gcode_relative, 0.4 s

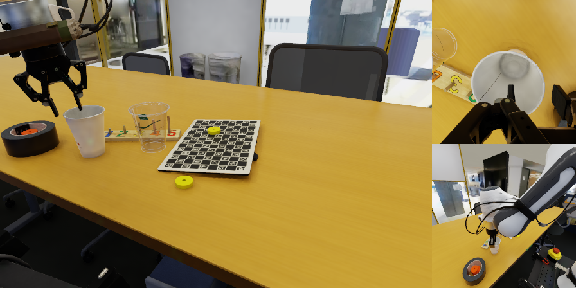R 442 168 119, 11 -10 -99, -69 71 -15, 48. Camera -6 -369 332, 83 34 -44, 37 -93 -1

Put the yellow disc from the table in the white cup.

G91 G1 X-5.5 Y-100.2 Z22.1 A1.7 B1.6 C-5.9 S47.3
